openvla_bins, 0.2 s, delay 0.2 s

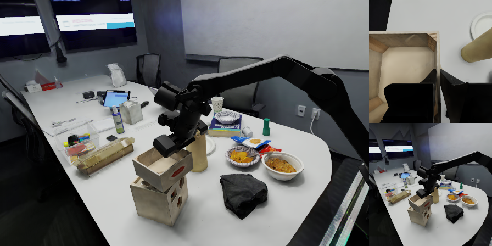R -24 88 651, -26 70 67, 68 -37 64, 3. Camera 575, -10 -90 -42

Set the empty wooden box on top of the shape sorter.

124 132 136 128 128 128 0
